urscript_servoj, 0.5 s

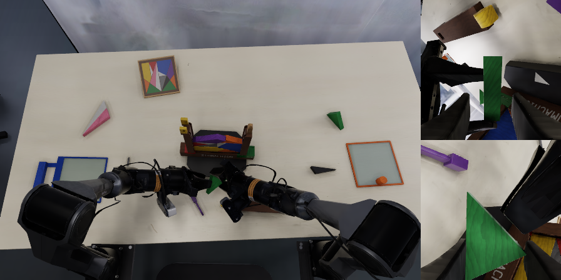R joints 47 93 -25 -25 -26 -61, 215 -16 85, 40 65 -65, 53 41 74, 47. L joints -19 101 -27 75 -54 105, 207 27 93, 6 -85 -52, 59 45 -67, 33. Camera 7 6 907, 37 0 -93, -3 -100 -1
servoj([0.8209, 1.6185, -0.4373, -0.4396, -0.4492, -1.0579]) # right
rq_move(136) # right
servoj([-0.3253, 1.7704, -0.4740, 1.3042, -0.9458, 1.8334]) # left
rq_move(170) # left

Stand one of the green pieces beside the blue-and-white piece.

rq_move(249) # right
servoj([-0.4015, 1.8204, -0.4903, 1.1836, -0.9211, 1.8807]) # left
rq_move(167) # left
